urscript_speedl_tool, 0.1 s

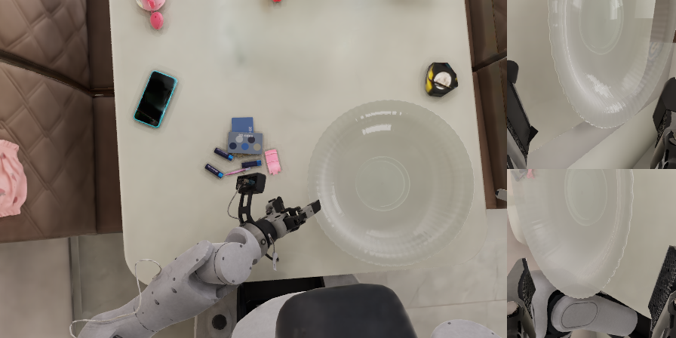R 548 1159 27, -73 60 34, 64 77 2, 89. L 103 1156 -2, 66 61 44, 64 -76 9, 89. Camera 1322, 0 100 7, 100 0 0

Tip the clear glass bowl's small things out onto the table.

halt
